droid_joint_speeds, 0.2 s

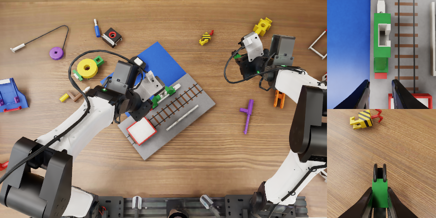R joints -7 114 63 -1 -25 -28, 474 -234 53, 60 35 -72, 49 -87 -2, 16. L joints -22 93 52 -26 14 27, 314 81 80, 27 -38 -88, -78 -63 2, 24. Camera 29 21 890, 31 1 -95, -1 -100 -1

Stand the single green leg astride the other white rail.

[0.16, 0.00, 0.24, -0.64, -0.09, 0.56, 1.00, 0.17, 0.17, -0.04, 0.00, 0.57, -0.14, 0.74]
